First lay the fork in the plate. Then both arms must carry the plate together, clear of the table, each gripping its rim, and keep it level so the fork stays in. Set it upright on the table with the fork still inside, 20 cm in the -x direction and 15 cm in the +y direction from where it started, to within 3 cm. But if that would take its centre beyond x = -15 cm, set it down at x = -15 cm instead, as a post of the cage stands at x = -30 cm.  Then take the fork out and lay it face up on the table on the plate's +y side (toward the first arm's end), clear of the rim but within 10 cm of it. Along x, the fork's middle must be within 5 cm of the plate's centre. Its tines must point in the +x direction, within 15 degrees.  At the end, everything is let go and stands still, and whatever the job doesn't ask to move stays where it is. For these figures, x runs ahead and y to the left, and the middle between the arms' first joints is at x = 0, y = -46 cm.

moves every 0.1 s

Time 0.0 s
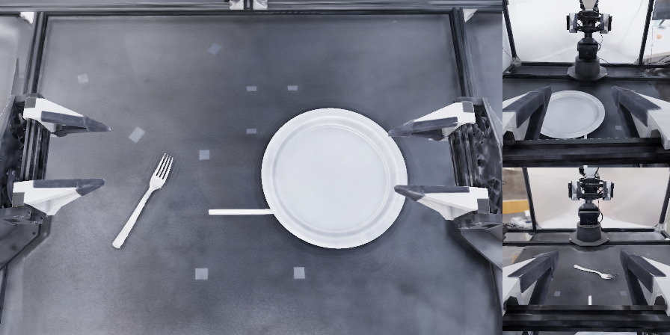C572 R542620292400495501501502600061 L460620294600497503503498400061

R502503505500502497491 L500506503506499506483
R504506509499504495491 L499511506512498512483
R506511515498506491495 L499514508516498515490
R508512518497507489500 L499511509516498516500
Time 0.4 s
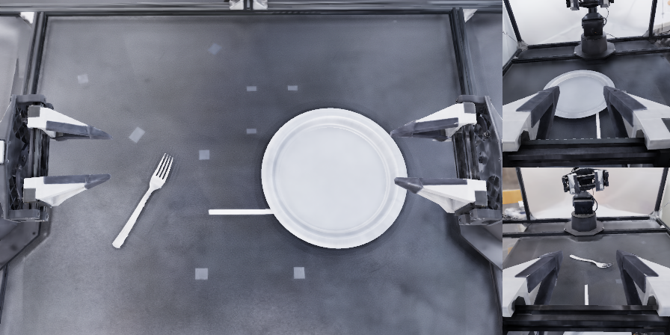C572 R543624295400504506506503600053 L459627295599512505504512401044

R509512520497508488500 L499510508516500516500
R509510520497508488500 L499509507516501516500
R509507519496508489500 L499509507516502516500
R510506518496508490500 L500510507515503517500
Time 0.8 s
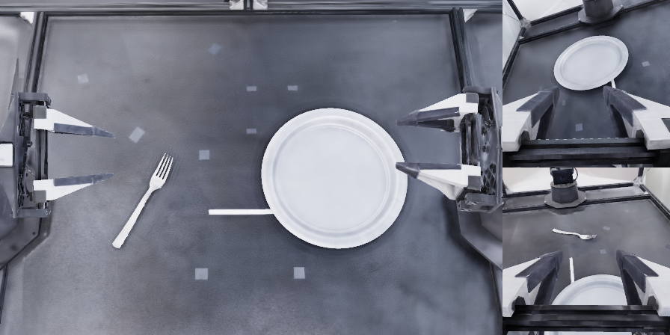C572 R547630302403521515516504599053 L458633297594532508497532405044

R510507517495508490500 L500511506514504517500
R510508517495508489500 L500511506513505517500
R510506516495508489500 L500511505512506517500
R511506515495508489500 L500511504511507517500
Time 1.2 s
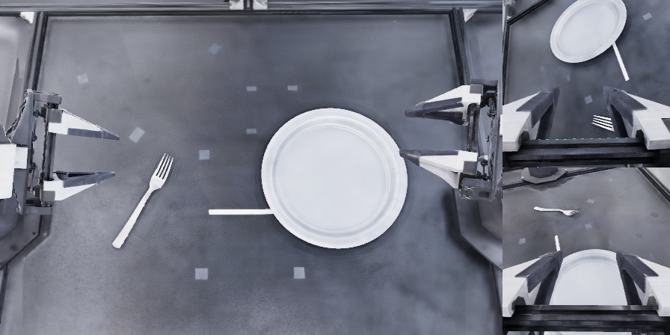C572 R552636307410536522526507596053 L457640299585552509481546413044

R510507514495508490500 L501511503510509517500
R510507514495508490500 L501511502510509517500
R510507513494507490500 L501511502509510517500
R510508513494507489500 L501511501508511516500
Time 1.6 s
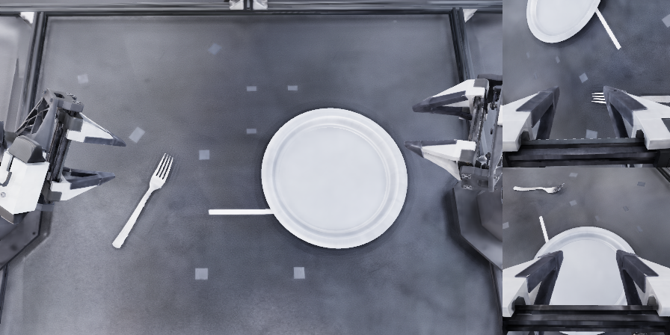C572 R556641312418550527536509593053 L456646299572569507460550423044

R510509513493508489500 L501511501507513516500
R509509511493507490500 L501511502506513516500
R508509511493507490500 L501511500505514516500
R508509511492508490500 L501511499504514515500
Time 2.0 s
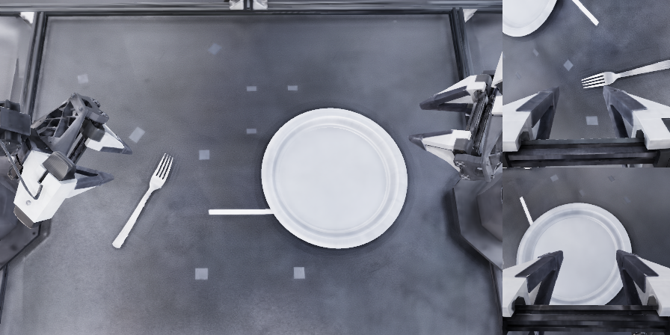C572 R561646315428564529546511588053 L455653300556583502436544437044

R508510510492507490500 L501511499503515515500
R508509510492507490500 L501512499502516515500
R508509510492508491500 L501512498500517514500
R507509509491507491500 L502511497499517513500
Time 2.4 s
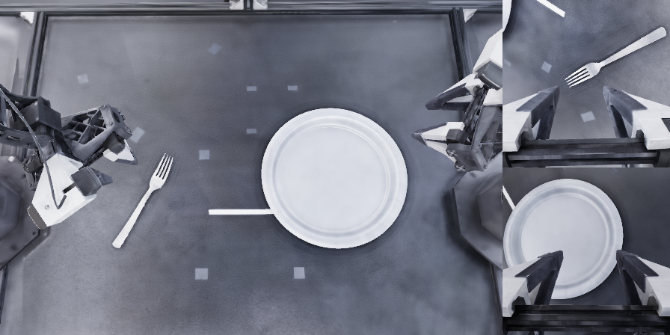C572 R565652318440575528555513583053 L454660299537593494417531454044

R507509509491507491500 L502510498497517512500
R507509509491507491500 L502511497496518512500
R506509508491507492500 L502511497495518511500
R506510508490507492500 L503511496494518510500
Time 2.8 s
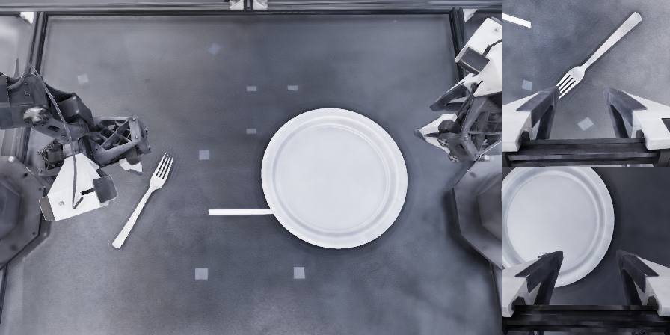C572 R568657320452585523563515576053 L454666298519597484404514474044

R505510508490507492500 L503510496493518509500
R505510508490507493500 L502511496492519509500
R504509508490506493500 L502511497491518508500
R504509509489506493500 L502512496489518508500
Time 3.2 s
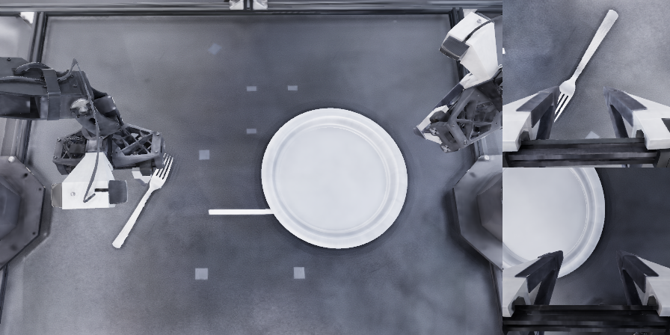C572 R571663322464592515571517568053 L453672296501596473400500497044

R504509509489506494500 L503511496488518506500
R504510509489506494500 L503510496487518505500
R503510508489506494500 L502511496486518505500
R503510508489506495500 L502510497485517504500
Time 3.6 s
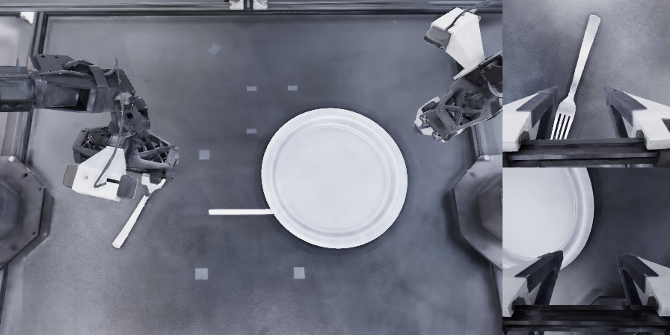C572 R574668323473596503578520560053 L453679295484590460403493521044

R501504507493504497500 L503504498490510502500
R501503507494503498500 L502503498490509501500
R499503507494503499500 L503502498490510500500
R500504507494504498500 L502503498489510500500
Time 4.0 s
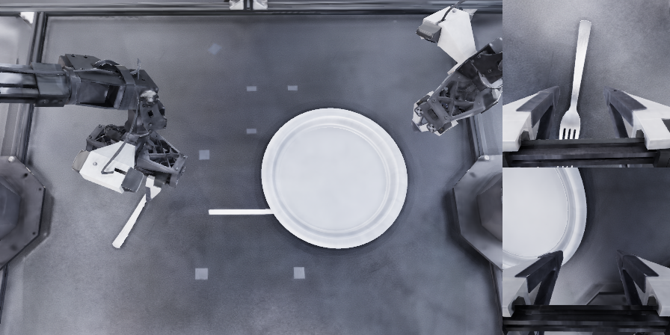C572 R575671324477597496581521555053 L453682294476585453406492534044

R499500506496503499500 L503500499493506500500
R498499505497502500500 L503499499493505499500
R498500506497502500500 L503499499492506499500
R499501506496502500500 L503500499491507499500
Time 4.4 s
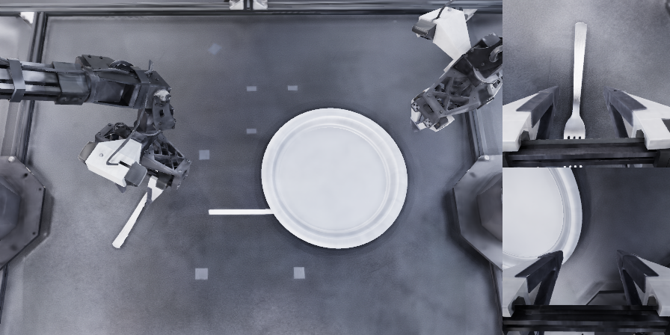C572 R576673325480598490584522550053 L452685294470579447410495543044

R499500506496502500500 L503501499491507499500
R499499505 L503498499494504499500
R498497504 L502495499496502498500
R497495504 L503493499498501498500
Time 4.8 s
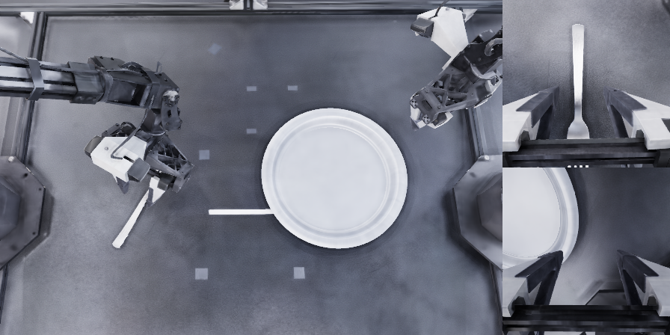C572 R577675326481597487585523548053 L452686294467576444412497548044

R497495504 L502493500
R497495503 L503493500
R497495503 L503492500
R497496502 L503493500
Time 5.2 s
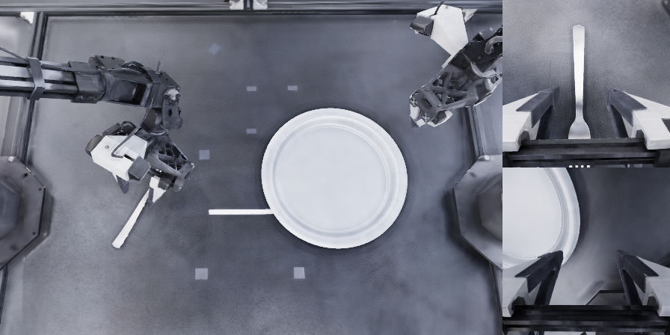C572 R576674326481597487585523548053 L453686294467575443412497548044

R498497502 L501495500
R499498502 L501496500
L501498500
hold
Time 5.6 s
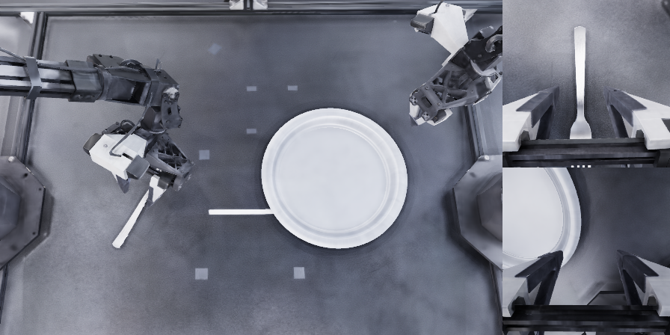C572 R576673327480597487584524548053 L453685294468576443412499548044

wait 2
L500502500
L499506500
L498508500
L498510501
L496512499
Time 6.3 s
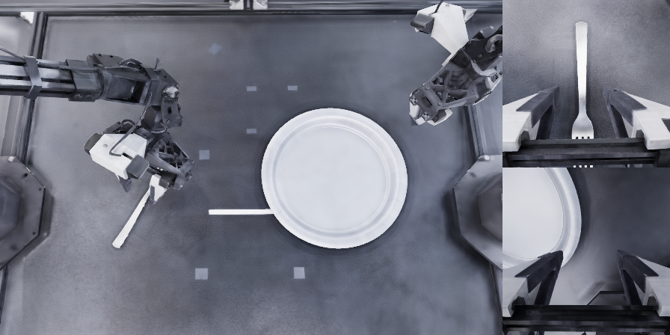C572 R576673327480597487584524548053 L454686294469577444412500548044

L495512499
L495512499
L495513498
L494513498
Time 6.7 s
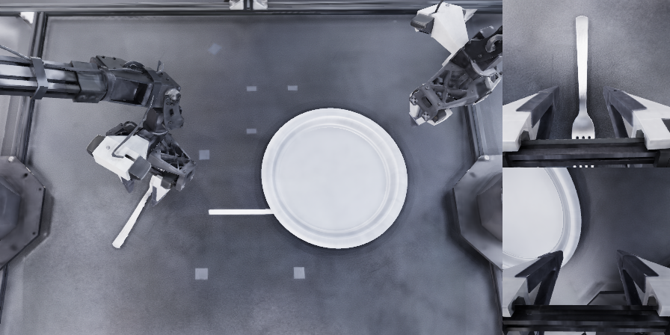C572 R576673327480597488584524548053 L454688295470577444412500548044

L494513497
L494513498
L494512498
L494513498
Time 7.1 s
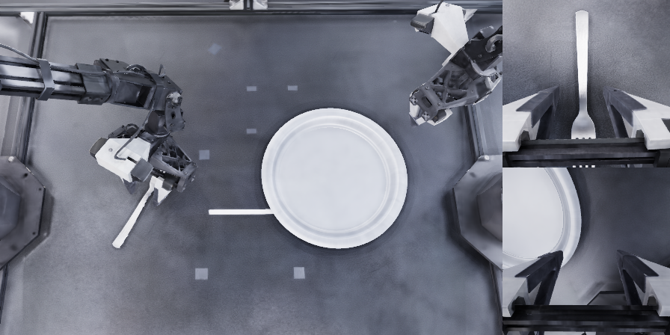C572 R576673327480597488584524548053 L454691295470577444412500548044

L494514498
L494513497
L493512497
L494513497
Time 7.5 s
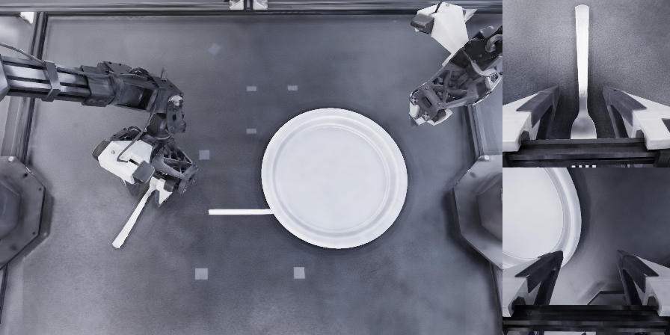C572 R576673327480597488584524548053 L454693295470577444412500548044

L493513497
L493513497
L500500500500500500500
L500500500
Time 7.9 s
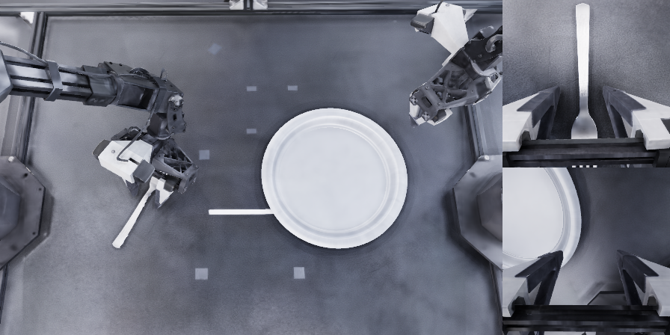C572 R576673327480597488584524548053 L454694295470577443412502548043

hold
hold
L499501500500500500489
L500501500500500500488
L499500500500500500461
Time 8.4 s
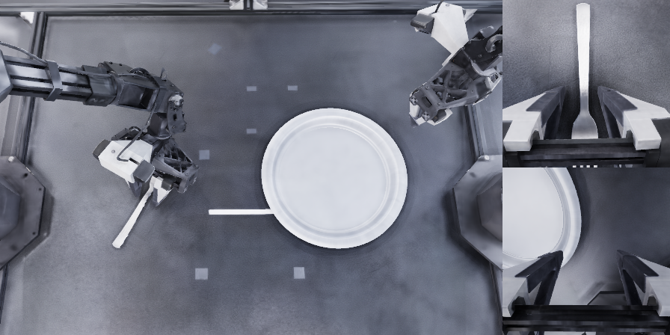C572 R576673327480597488584524548053 L454694295471577443412502548026

L499500500500500500467
L499501500500500501481
L499501500500500501493
L499501500500500501493
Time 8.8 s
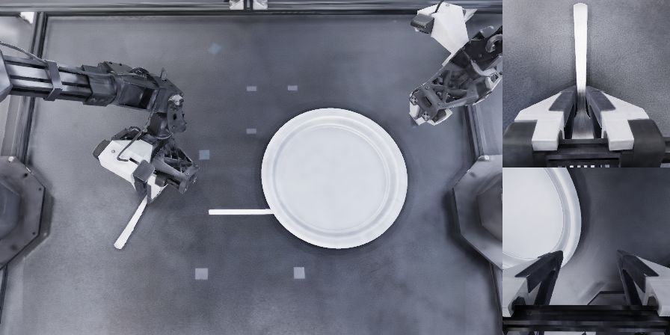C572 R576673327480597488584524548053 L455694295471577443412502548008

L499500500500500500493
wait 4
L500490499
L500479500
L516468502500492500493
L534462504500485500493
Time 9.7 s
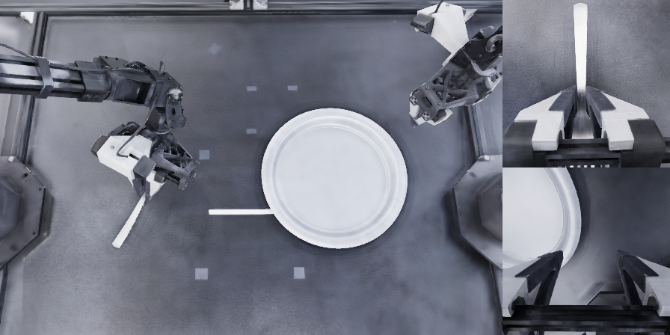C572 R576673327480597488584524548053 L456688295472576442410500543008

L545470506500483499493
L546479506499485498493
L546486506499486498493
L531492504499491499493
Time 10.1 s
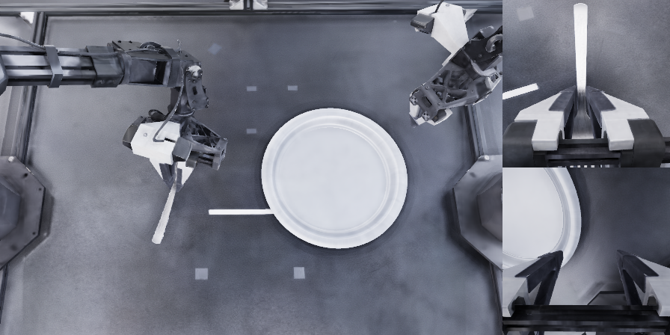C572 R576673327480597488584524548053 L471681297483577438404500527008

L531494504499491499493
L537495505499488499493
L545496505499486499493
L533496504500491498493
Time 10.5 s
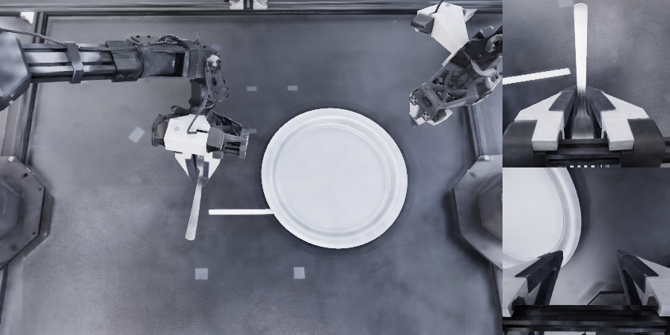C572 R576673327480597488584524548053 L482680299490576436401499513008

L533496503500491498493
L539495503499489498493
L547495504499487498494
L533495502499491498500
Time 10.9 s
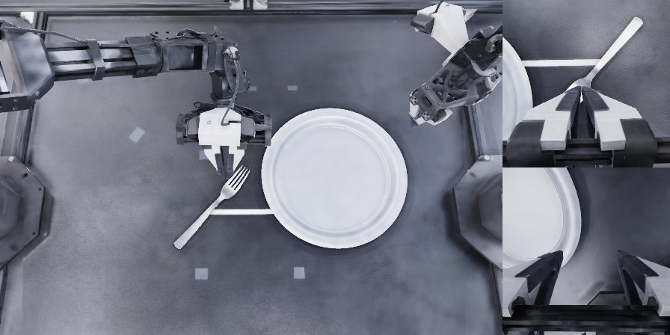C572 R576673327480597488584524548053 L493680302499576435400498500000

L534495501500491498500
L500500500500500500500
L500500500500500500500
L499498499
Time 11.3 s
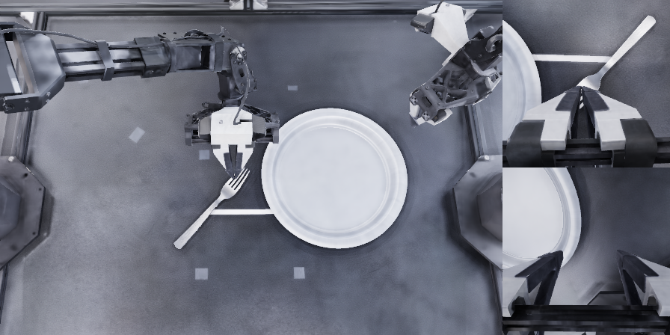C572 R576673327480597488584524548053 L495682303500577436400497496000

L504494500
L504494499
L500495494500507498540
L496494491500514498540
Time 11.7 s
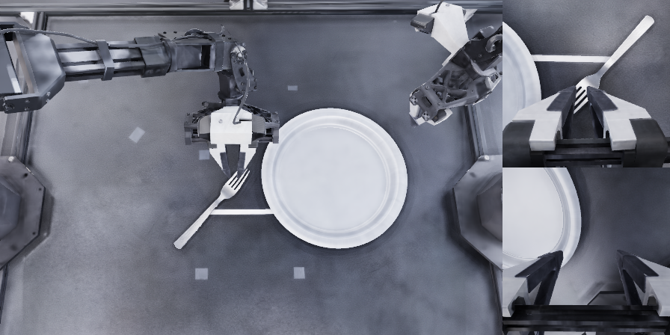C572 R576673327480597488584524548053 L494681303498577436400497500020

L492495487500520498533
L491498483499522499513
L490499483499522499500
L490499484500522499500
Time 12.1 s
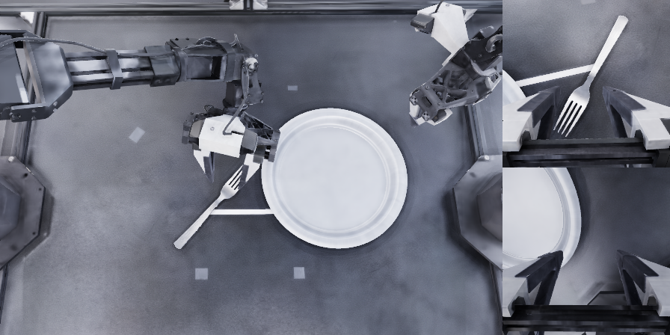C572 R576673327480597488584524548053 L491680298483576438403498524043

L490499485500522499500
L490500485500521499500
L494501489500514499500
L495500490500513499500
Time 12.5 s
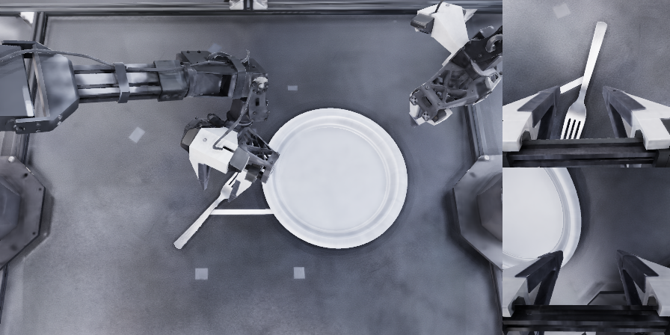C572 R576673327480597488584524548053 L487680294471576443410499544043

L495502491500513499500
L495502490500513500500
L497501491500510500500
L497503493499510500500
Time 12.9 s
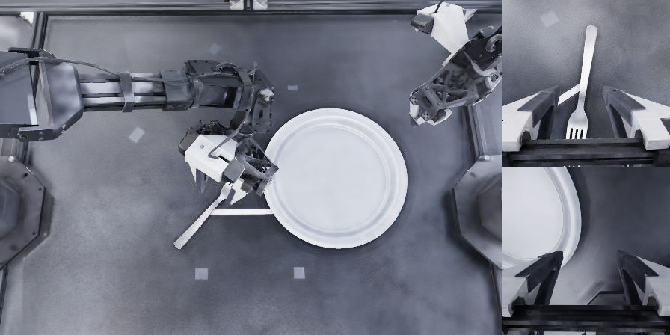C572 R576673327480597488584524548053 L485681292464577447416499555043

L498505496499512499500
L497508495500513499500
L498506495500510499500
L500503496500506500500
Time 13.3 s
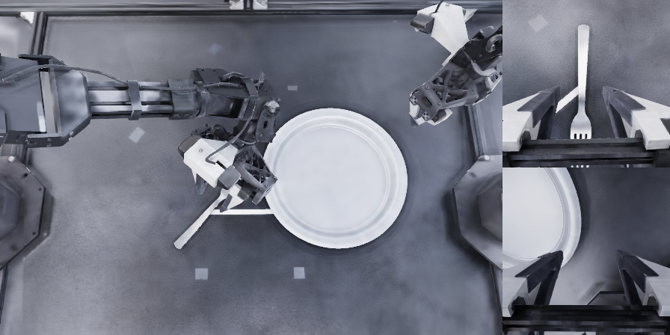C572 R576673327480597488584524548053 L484683292459577451423499564043

L501501497500503500500
L501499498
L501499497
L501499497
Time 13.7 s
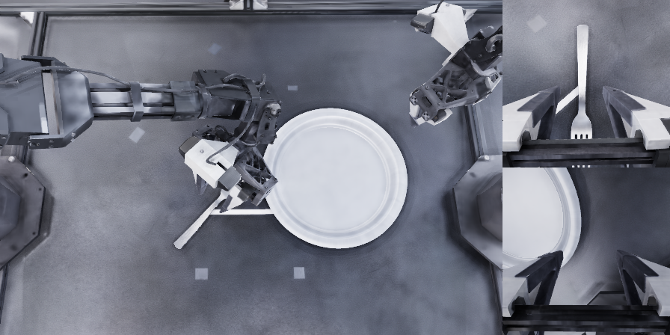C572 R576673327480597488584524548053 L485683291458577451424499565043

L501500498
hold
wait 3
L499503500
L498505500
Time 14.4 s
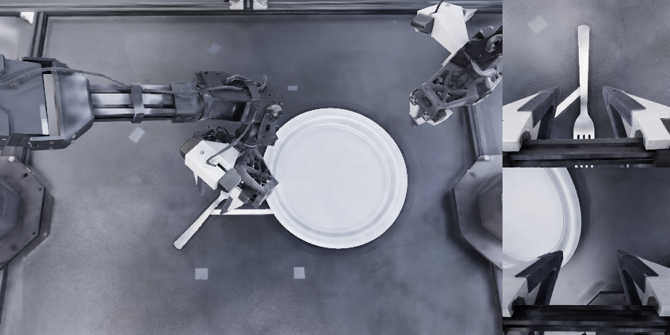C572 R576673327480597488584524548053 L485683291458577452425500566043

L497506500
L495508499
L494510499499500502500
L493510499
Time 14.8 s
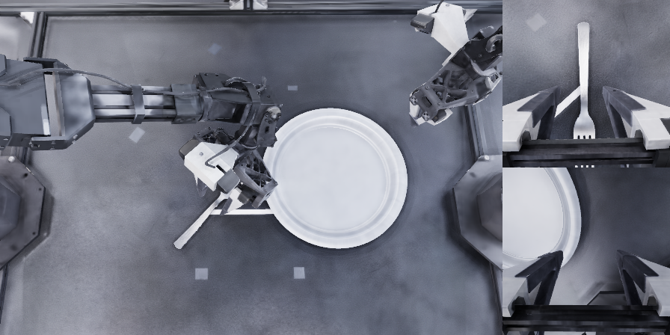C572 R576673327480597488584524548053 L485685291458577452425500566043

L494510500
L495510500
L495510500
L495510500
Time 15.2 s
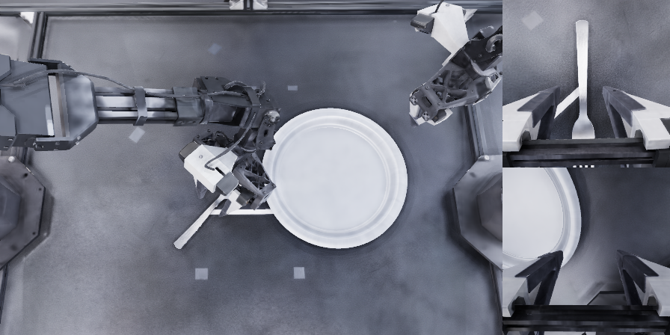C572 R576673327480597488584524548053 L484688291458577452425500566043

L495510500500500502500
L496510500
L496510500
L497510500
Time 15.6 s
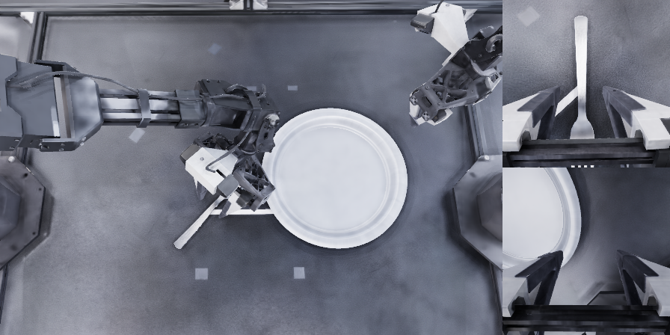C572 R576673327480597488584524548053 L484690291457576452425500566043

L497510499
L496510499
L496510500
L496510500
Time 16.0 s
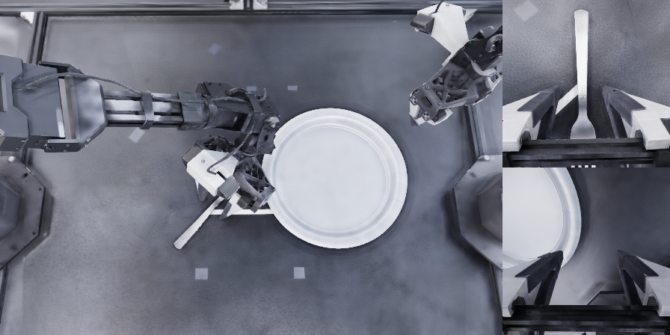C572 R576673327480597488584524548053 L484693291457577452425500566043

L496510500
L495510500
L495510499
L500500500500500500500
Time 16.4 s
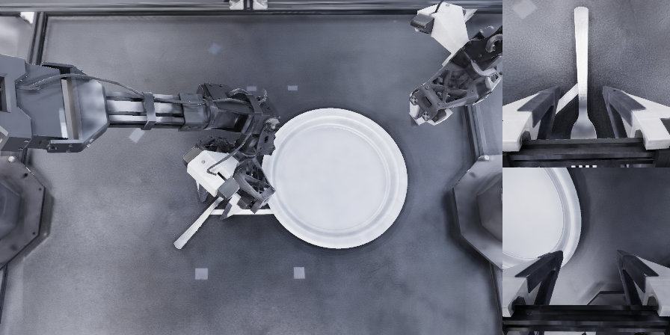C572 R576673327480597488584524548053 L484694291457577452426501567043

L500500500
hold
hold
L500500500500500500489
L500500501500500500489
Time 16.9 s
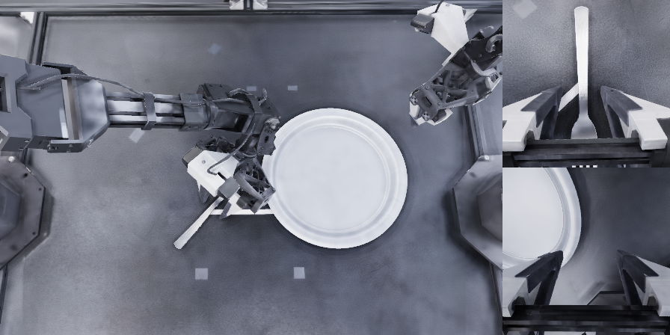C572 R576673327480597488584524548053 L484694291457577452426501567036

L499500501500500500461
L499500500500500500467
L499500500500499500481
L499500500500499500492
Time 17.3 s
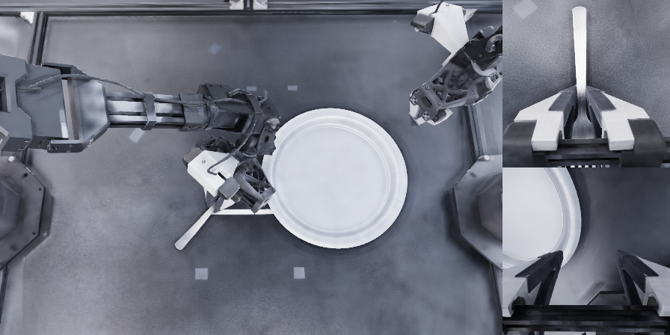C572 R576673327480597488584524548053 L484694291457577452426501567008

L499500500500500500492
L500500501500500500492
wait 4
L500490500
L500479500500499500492
L508470502500491500492
L518464504500483499492
L529468509500478498492
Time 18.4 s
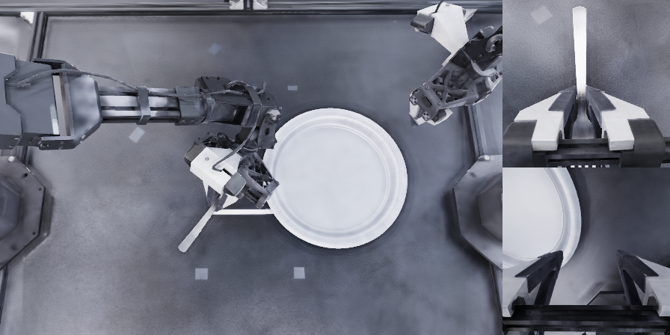C572 R576673327480597488584524548053 L487687291461576447418498558008

L535472513500477497492
L538478514500477498492
L540483514499477498492
L540489513499478498492
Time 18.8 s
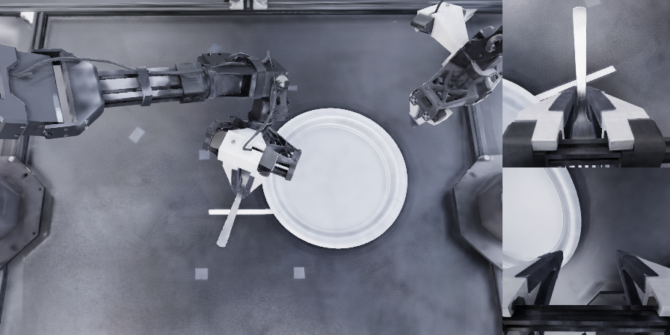C572 R576673327480597488584524548053 L499681295478576439405498533008

L540492514499477498492
L541493514500477498492
L542493514499477498492
L542494515499477498492
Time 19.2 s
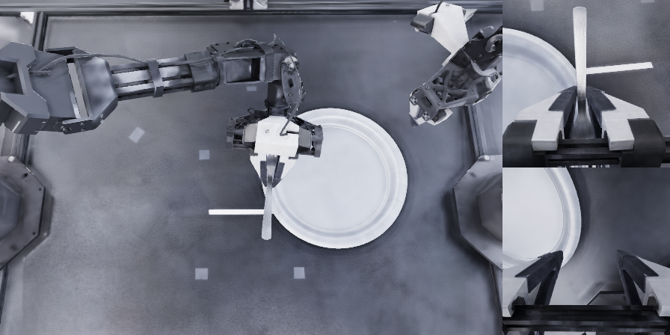C572 R576673327480597488584524548053 L512680299495576436400498505008

L542494514499477498492
L542495515500477498492
L542496516500477497492
L542498514500477497492
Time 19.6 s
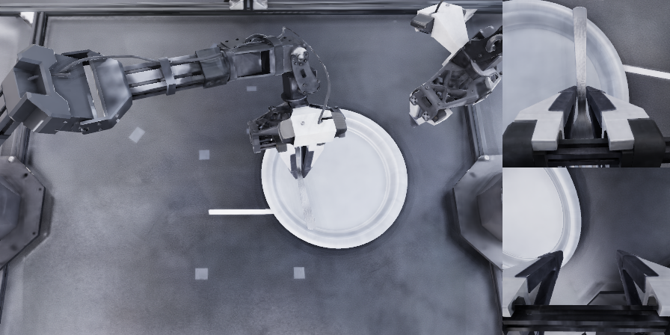C572 R576673327480597488584524548053 L525681303512577437403497478008

L539499514500478497492
L528498511500485497492
L522500510500487497492
L519502509500488497492
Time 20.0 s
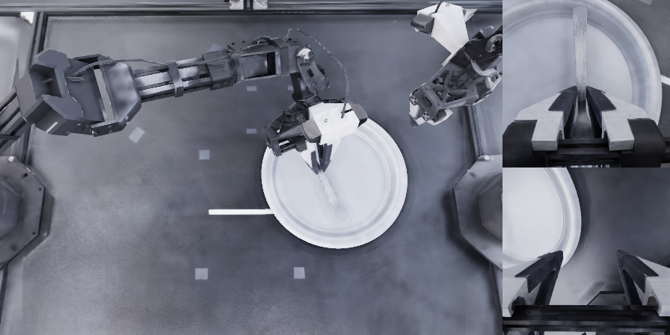C572 R576673327480597488584524548053 L533684306524577441408497460008

L518504508500488497492
L516503506500490497492
L511502503499493498492
L506503503499496499492
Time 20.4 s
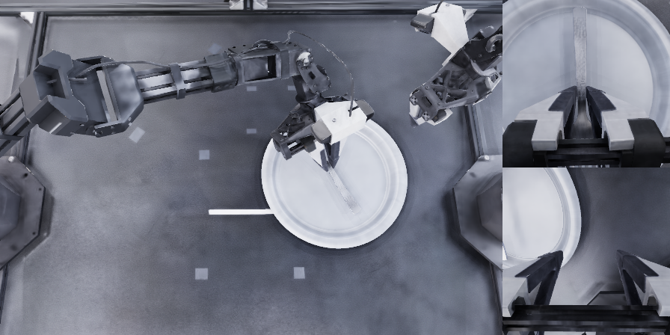C572 R576673327480597488584524548053 L537686308531577444413499451008

L504503501
L503504500
L502504500
L503505501
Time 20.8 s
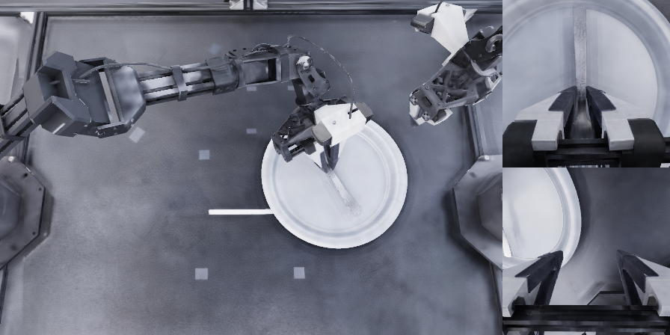C572 R576673327480597488584524548053 L537689308531577444414498450008

L502503501
L502499500
L502498501
L503495500
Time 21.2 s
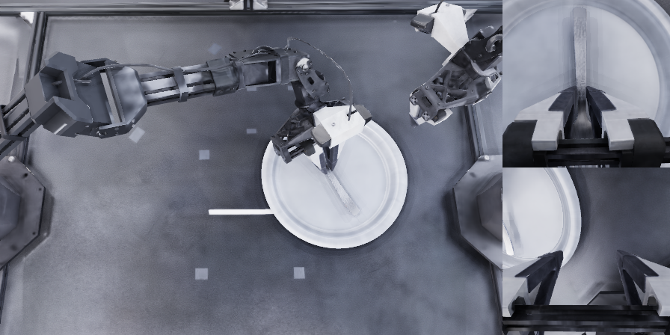C572 R576673327480597488584524548053 L537690308531577444414498450008

L503495501
L503495501
L502497501
L502496502
L502498501
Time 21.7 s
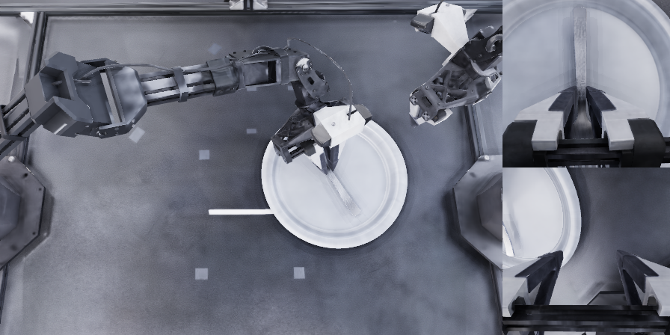C572 R576673327480597488584524548053 L537690308531576443414498450008

L501498501
L502497502
L502497501
hold
L501498501
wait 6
L500504500
L500506499
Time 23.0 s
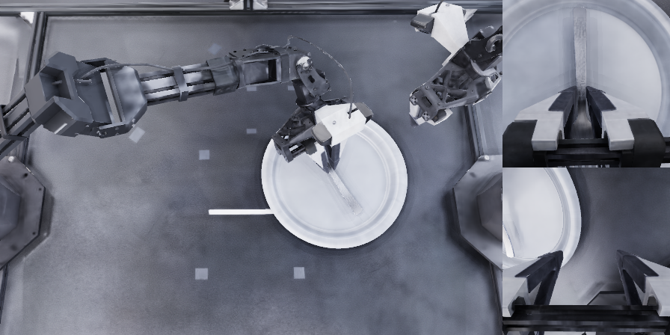C572 R576673327480597488584524548053 L538689308532576444414499449008

L500507501
L500507499
L499509499
L499510499
